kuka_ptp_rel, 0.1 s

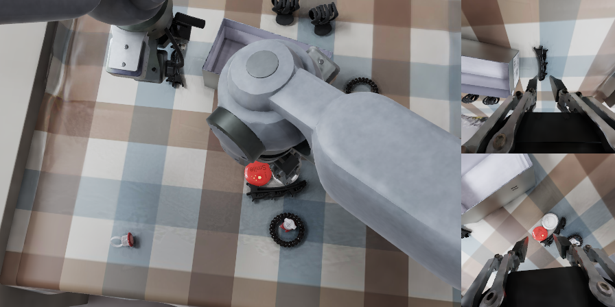R joints -22 68 -43 75 132 1 74, 418 -64 58, 4 -3 -100, -59 -81 0, 55. L joints -12 -83 105 -49 33 -23 25, 594 102 58, 24 -2 -97, 5 100 -1, 26. Camera 247 -39 745, 25 4 -97, 11 -99 -1

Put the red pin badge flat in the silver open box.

R: PTP_REL {A1 0.13, A2 -0.05, A3 -0.02, A4 -0.11, A5 -0.13, A6 -0.21, A7 0.11}
R: GRIP(53.8)
L: GRIP(25.4)
